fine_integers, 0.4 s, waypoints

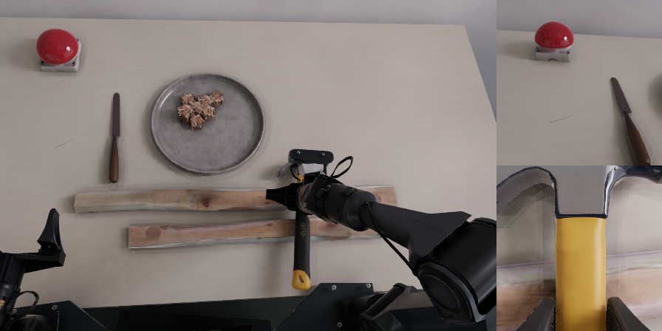R 246 -208 35, 30 -7 -95, -13 -99 3, 26. L 179 296 184, 96 -3 -27, -2 -100 7, 99. Camera -8 1 854, 37 -11 -92, -6 -99 9
24610,-20779,3464,30479,-1972,4736,2576,17857,29602,18365,24533,464,18536,9880

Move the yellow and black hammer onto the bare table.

32367,-23419,8990,29930,-1023,4632,0,17857,29601,18368,24532,465,18536,9880
